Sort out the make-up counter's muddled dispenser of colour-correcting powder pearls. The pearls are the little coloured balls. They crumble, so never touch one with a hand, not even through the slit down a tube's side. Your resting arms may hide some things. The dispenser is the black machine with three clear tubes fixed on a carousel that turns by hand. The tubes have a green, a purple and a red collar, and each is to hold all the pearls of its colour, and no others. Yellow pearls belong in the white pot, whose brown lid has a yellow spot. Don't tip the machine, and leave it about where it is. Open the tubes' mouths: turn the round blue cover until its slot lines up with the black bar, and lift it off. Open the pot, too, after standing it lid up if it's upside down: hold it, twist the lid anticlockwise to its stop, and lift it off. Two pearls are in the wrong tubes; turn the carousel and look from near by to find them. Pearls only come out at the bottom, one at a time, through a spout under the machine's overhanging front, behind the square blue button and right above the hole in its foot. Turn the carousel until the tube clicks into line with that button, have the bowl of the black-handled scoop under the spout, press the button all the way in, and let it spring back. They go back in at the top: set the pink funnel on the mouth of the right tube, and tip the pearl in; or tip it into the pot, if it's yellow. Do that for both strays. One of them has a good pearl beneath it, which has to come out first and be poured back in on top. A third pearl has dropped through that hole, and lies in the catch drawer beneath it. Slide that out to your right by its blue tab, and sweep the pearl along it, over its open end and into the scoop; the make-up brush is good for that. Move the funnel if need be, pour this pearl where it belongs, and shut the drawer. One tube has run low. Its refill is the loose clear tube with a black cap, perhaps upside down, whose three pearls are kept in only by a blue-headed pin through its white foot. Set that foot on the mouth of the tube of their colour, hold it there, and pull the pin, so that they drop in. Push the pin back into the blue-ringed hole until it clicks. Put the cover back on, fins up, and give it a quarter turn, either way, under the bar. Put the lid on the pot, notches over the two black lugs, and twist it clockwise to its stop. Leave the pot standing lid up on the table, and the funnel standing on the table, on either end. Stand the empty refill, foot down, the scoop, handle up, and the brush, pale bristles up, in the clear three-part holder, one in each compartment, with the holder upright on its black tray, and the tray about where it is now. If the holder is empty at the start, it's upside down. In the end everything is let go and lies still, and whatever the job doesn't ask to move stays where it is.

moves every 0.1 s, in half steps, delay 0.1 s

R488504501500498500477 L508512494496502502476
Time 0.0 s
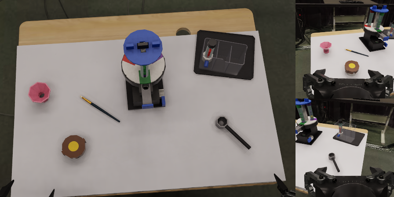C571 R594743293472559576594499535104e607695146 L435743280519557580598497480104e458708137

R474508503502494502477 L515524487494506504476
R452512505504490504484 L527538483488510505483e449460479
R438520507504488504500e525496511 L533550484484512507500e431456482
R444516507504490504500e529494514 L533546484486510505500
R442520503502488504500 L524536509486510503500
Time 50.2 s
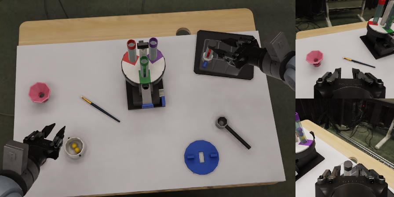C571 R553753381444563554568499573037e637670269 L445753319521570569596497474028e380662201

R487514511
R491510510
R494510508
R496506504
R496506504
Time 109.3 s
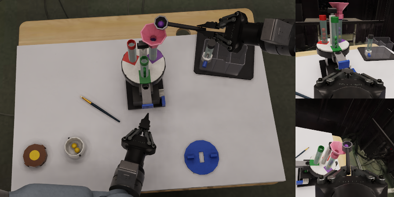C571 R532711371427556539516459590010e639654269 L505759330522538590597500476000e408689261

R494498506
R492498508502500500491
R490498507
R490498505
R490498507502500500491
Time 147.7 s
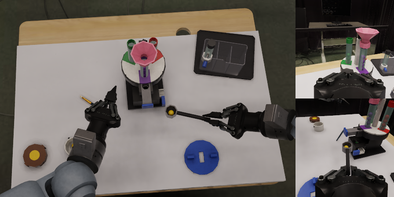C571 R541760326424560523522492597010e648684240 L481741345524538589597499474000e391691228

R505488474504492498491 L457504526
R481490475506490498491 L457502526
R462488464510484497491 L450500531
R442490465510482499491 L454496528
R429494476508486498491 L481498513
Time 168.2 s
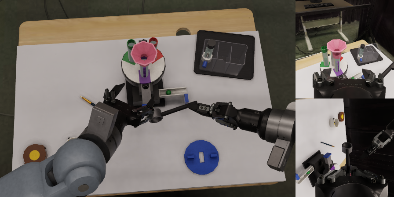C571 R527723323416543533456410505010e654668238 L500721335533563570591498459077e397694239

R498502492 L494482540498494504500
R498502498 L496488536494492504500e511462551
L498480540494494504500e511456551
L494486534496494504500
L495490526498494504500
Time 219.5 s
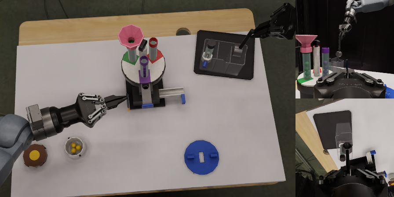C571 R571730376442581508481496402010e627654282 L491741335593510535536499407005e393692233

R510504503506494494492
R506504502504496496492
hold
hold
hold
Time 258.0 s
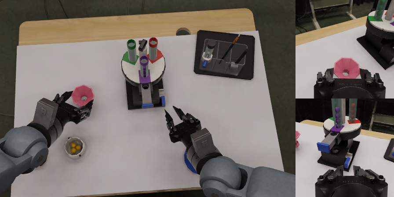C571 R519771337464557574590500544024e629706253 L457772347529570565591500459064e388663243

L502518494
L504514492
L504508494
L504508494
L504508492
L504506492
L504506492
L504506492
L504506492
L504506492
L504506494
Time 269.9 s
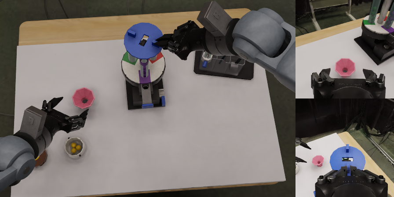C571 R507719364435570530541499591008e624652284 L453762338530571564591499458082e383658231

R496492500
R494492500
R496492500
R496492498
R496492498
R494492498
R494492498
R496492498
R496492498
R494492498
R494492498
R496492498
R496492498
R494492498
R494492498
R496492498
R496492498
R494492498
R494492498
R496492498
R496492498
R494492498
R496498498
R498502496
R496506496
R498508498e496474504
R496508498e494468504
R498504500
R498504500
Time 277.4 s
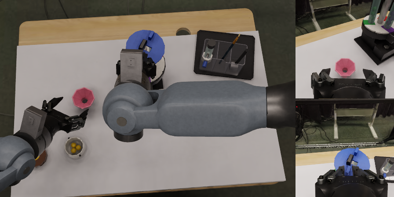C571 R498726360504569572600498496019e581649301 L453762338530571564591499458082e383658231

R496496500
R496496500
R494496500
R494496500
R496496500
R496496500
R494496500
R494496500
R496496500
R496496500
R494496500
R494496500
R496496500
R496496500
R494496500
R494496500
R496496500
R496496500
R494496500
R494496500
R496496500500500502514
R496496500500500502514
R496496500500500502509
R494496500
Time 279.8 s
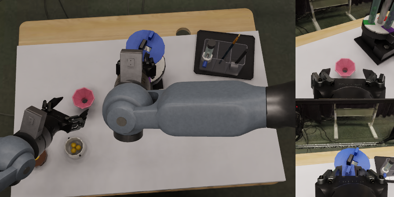C571 R498726360504569572600498496031e581649301 L453762338530571564591499458082e383658231

R494494500
R496494500
R496496500
R494488492
R495480484
R492464468
R492452454e494438494
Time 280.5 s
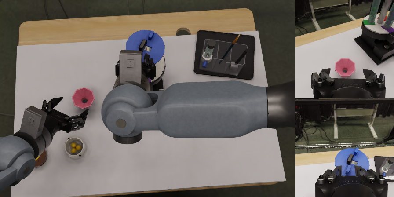C571 R498723358505570572600498496032e582647301 L453762338530571564591499458082e383658231

R506458468496488502469e523428489
R522468491494478498469
R548488509490474497481
R545496514488468497500
R555500521486468497500e594480465
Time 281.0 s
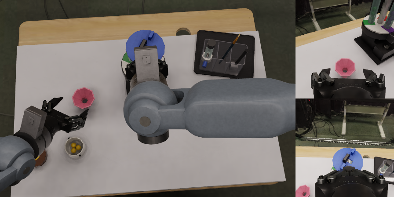C571 R503717355494574567599497513000e594637297 L453762338530571564591499458082e383658231

R551498521486468497500e586486462
R553498521486470497500
R547502523488468497500
R533518518488468497500
R519534511488472497500
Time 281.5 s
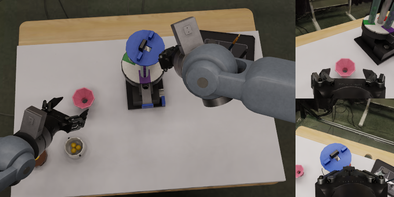C571 R515719359477583552590497544000e613635289 L453762338530571564591499458082e383658231

R510526507492484500500
R506524504496494500500e490474499
R498524502498494500500e480466503
R498520502498494498500
R498514504498496500500
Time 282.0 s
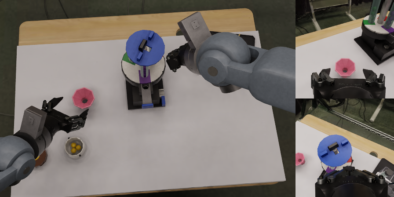C571 R517726360472586543584499555000e613632288 L453762338530571564591499458082e383658231

R496514502498496500500
R498510500e482468501
R498508500e478460501
R500502506
R498508502
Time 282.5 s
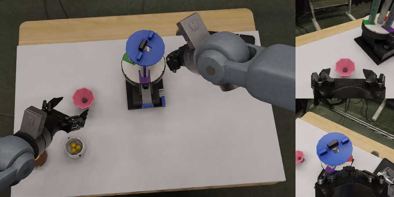C571 R517729360472586542582500557000e610628288 L453762338530571564591499458082e383658231

R494510500
R494510500e482478501
R496504500e482474499
R498494502
R498496502
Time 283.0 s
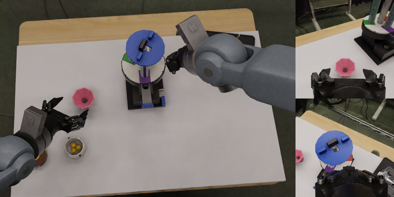C571 R516731360472587542582500557000e607626289 L453762338530571564591499458082e383658231

R496498500
R496498500
R496498500
R496498500
R496498500
R496498500
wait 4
R494498502
R488498503
R488500505
R490502505e476480503
R492502506e474476503
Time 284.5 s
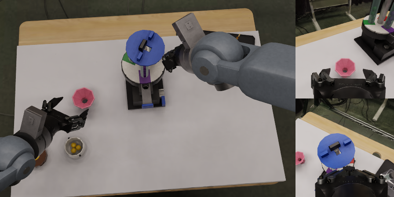C571 R514731361471586542582500557000e605625290 L453762338530571564591499458082e383658231

R496500508
R496502508
R494502504
Re488488499
Re490488499
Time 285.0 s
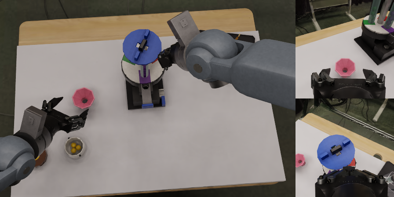C571 R511731362471586542582500557000e601622290 L453762338530571564591499458082e383658231

R504502500
R504502500
R504502498
R504502498
R502502498
R502502498
R504502498
R504502498
R504504498
R504504498
R502504498
R502502498
R504502498
R504504498
R502504498
R502502498
R504502498
R504504498
R502504498
R502502498
R504502498
R504504498
R502504498
R502502498
R504502498
R510504495 L493500490498498502500
R517506491 L485498481
R523508489 L472494462496494502500
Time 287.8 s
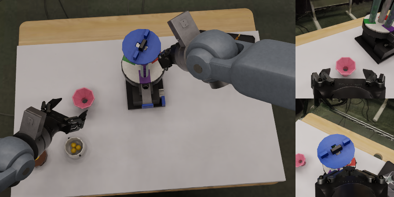C571 R512731362471586542582500557000e601621290 L452762336529571564591500459082e382658229

R523510487 L461494448492490502500
R519508489e502484492 L474494459494492500500
R515490491e501474488 L476494459496494502500
R514472493 L465496448494492502500
R514470493 L461496448492490502500
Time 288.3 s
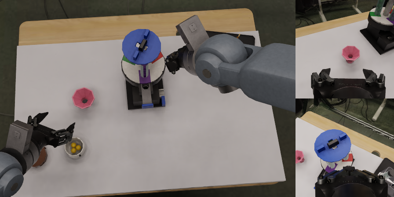C571 R516730360471586542582500557000e603618288 L443761325523575562594499466082e380656217

R512480493 L465502450492490502500
R508484492 L465508446492490502500
R506488494e495476490 L465512448492492502500
R504494496e488474491 L467518450494492502500
R504500498 L465524448494490502500
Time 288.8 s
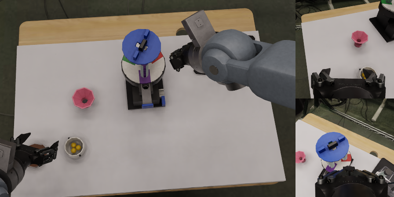C571 R518725359471586542582500557000e604614285 L432763312516580558597499474082e379655202

R504504496 L465528448492492502500
R502504496 L481514473496496502500
R502502496e488484497 L485512477496496502500
R502502498e484482495 L483516473496496502500
R504502498 L479518473494494502500
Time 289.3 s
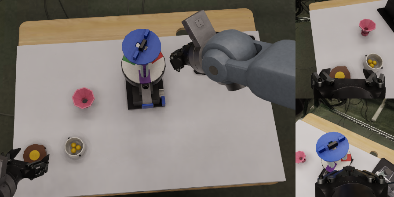C571 R518725359471586542582500557000e603611284 L426768303512583555598499480082e380654195

R504504498 L485514479496496500500
R504502498 L489510483498498500500
R502502498 L487510483498496502500
R502502498e486486497 L492506492
R502502498e484484495 L496506492
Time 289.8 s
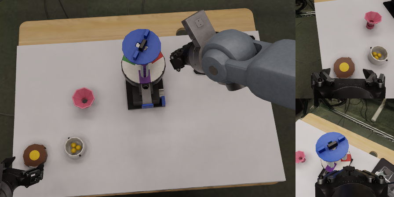C571 R518725359471586542582500557000e601610284 L422770298509584553599500483082e380654192

R504502500 L496506492
R504502498 L493506490498498500500
R504502498 L491506489
R504502498 L493506490
R504504498e490492497 L494506494e500494506
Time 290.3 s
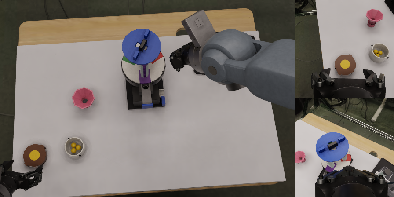C571 R518725359471586542582500557000e600608283 L421771296509584553599500484082e380654191

R502504498e490492497 L496504498e500494508
L500504498
hold
hold
hold
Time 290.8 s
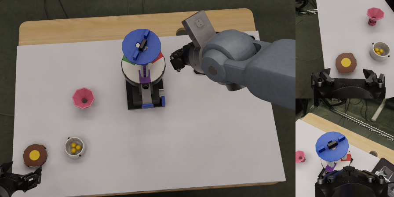C571 R518725359471586542582500557000e599607283 L420772295508585553599500484082e380653192

L502508506
L501516512
L501530518
L499538522
L497528514
L495522510498500502500
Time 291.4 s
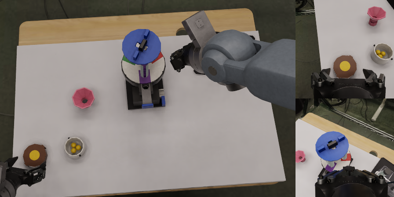C571 R519725359471586542582500557000e599607283 L422777300509584553599500484082e379655200

L499522512
L499520512
L498518508
L498516506
L498510504
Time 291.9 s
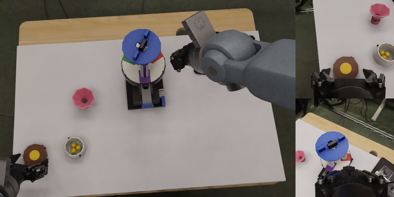C571 R519725359472586542582500557000e599607283 L422782303509585553599500484082e379657206

L496510502
L498510504
L500512504
L500512506
L498508502498502500460
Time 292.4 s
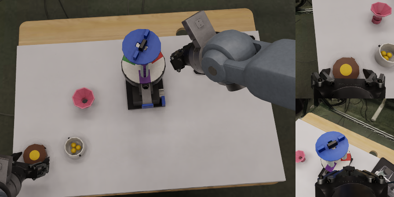C571 R519725359472586542582500557000e599607283 L422784304509585553599500484082e379658209

L496504500498502500460
L496500500500500500460
L496500500500500502460
L496500500500500502460
L498500500500500500460
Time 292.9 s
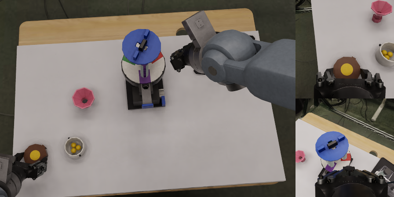C571 R519725359472586542582500557000e599607283 L422785304509585552599500483066e379658209

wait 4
R490506491502496502540 L498488500
R481514483506494504540 L498478500
R468528466508492508540 L506462504
R458536456507490512540 L512454505
R456536454507490510539 L514454505502498500490
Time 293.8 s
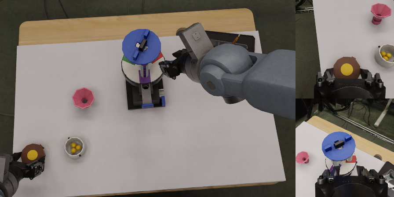C571 R513728355466582545580501560047e599609284 L421780304509585551599500483066e379657207

R456536454507490510527 L530466508502494500490
R451536451509488513512e511546521 L550476511502492498490
R453540449509488513500e511554523 L561478511500494498490
R468528464504494508500 L542484508
R468526466504494508500 L548488511502494498490
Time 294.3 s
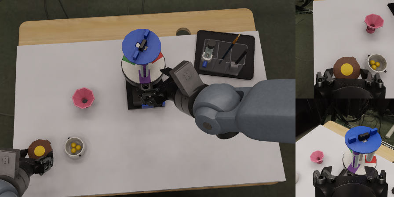C571 R503737345454574548574503567080e600619289 L429773306505585552599500490066e379657208

R456528466509490513500 L557494511500488500490
R455544450507488512500 L581492512500490498490
R474532467504492508500 L554494509500494498490
R472532468506492508500e495546516 L548498505500494500490e508528532
R460534468511492511500e489560521 L550498509500490500490e512536545
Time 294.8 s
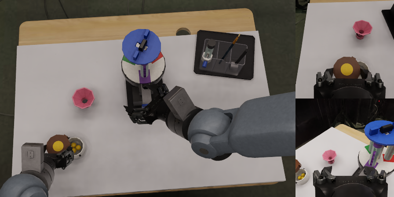C571 R493744337443566550569505573080e597628294 L441771309500585553600500499066e381660220

R456548454507490512500 L572498506498492496490
R470530468504492508500 L542498504
R477534477506494506500 L520504501
R463536474511492511500 L502512498
R462554458509490511500e485588513 L502516500
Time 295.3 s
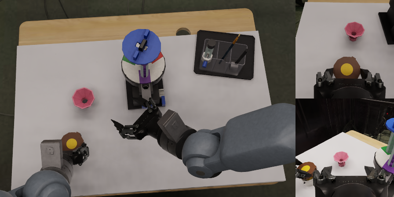C571 R484752329434555550563504578080e593641298 L451772310498585552600499504066e383666229

R477536475506494508500e506570504 L502512500
R477534481504496508500 L502506498
R465536478511492513500 L502502500
R462552464511490513500e500604492
R481542479506494506500e525586485
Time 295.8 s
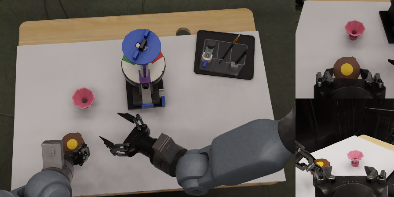C571 R474761320424544548555503583080e588659300 L451773310498585552600499505066e383666230

R481538485504498508500
R465538478509492513500
R462554464509490511500e499604472
R479540481508494506500e524586467
R485534489506498506500
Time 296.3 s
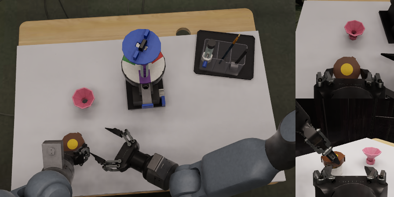C571 R466772312417534545548502587080e589681295 L451773310498585552600499504066e383667230

R479528489508496508500
R479530483506496506500e508566466
R487528487506496504500e522564463
R492522494
R492516496502498504500
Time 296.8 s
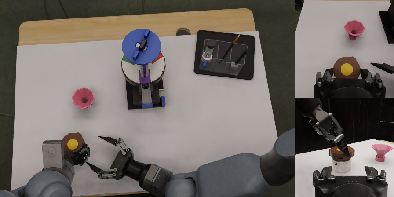C571 R462779308414527543545501589080e591696288 L451774310498585552600499504066e383667230

R492506498e513530477
R496508500504500500500e519534473
R498510500502500500500
R494510498502498502500
R494508500e507526478
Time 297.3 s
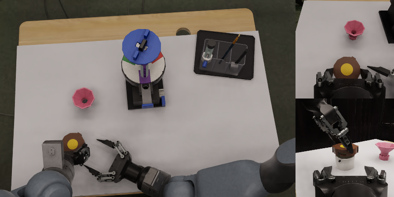C571 R460781307413524542544500590080e592702284 L451774310498585552600499504066e383667230

R494510496502498502500e511530475
R498512498
R500506504
hold
hold
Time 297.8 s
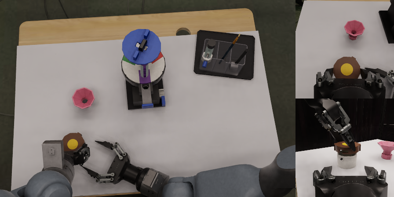C571 R459783306412523542543500590080e593706281 L451774310498585552600499504066e384667230

hold
L500504498500498500490
L502508494498496500490
L502508494
L500508498
L498512500
L498512500
